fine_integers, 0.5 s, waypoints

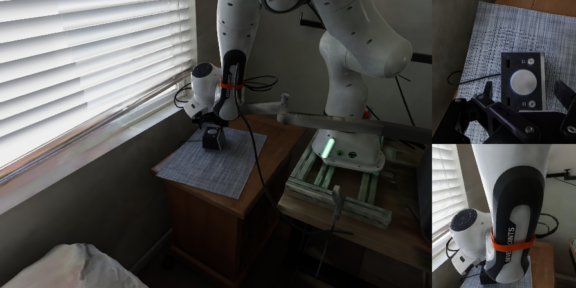R 477 13 87, 14 -41 -90, -95 -33 0, 86. Camera -48 865 685, 42 -71 -56, -86 -51 0
47677,1343,8750,23099,-16473,5228,8619

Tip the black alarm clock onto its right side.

47436,-393,4369,23119,-16555,5107,8618
